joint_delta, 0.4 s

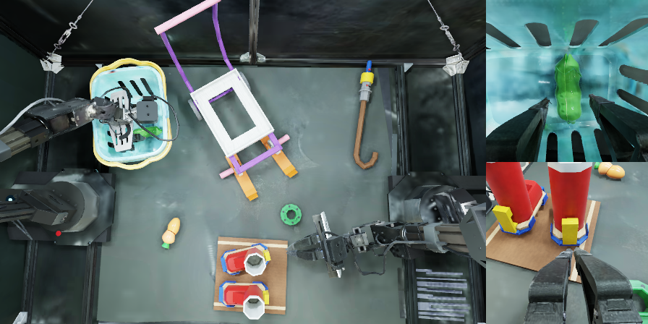R joints 16 12 67 3 -61 -1, -103 -103 69, -24 91 -34, 97 25 0, 0. L joints 60 -6 52 -19 36 64, 212 301 51, 3 -26 -96, -99 -16 1, 39. Camera 3 7 866, 15 2 -99, 1 -100 -1

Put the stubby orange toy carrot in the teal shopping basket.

L476388388555721372501
